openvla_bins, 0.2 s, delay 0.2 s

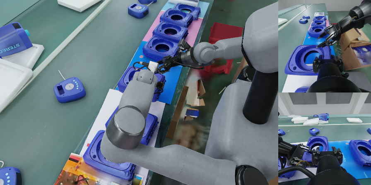R 75 -130 1152, -75 17 64, 36 -71 61, 65. L 95 -44 1144, 25 0 97, 93 28 -24, 49. Camera 985, 0 -64 -77

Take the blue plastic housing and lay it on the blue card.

124 132 135 128 131 126 185 128 128 128 128 128 128 20
